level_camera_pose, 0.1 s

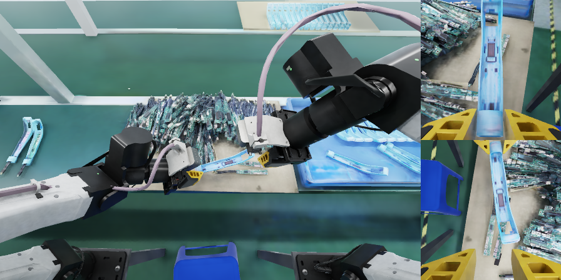R 108 358 173, -44 90 5, -14 -13 98, 27. L -37 464 171, 84 50 22, 25 0 -97, 20. Camera 559, 0 87 49, 100 1 0
R527590293456590505486487598027 L491616293584550522525500403020

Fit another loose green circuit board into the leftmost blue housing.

R536597287459591502492494600026 L484613295584548527529503404008
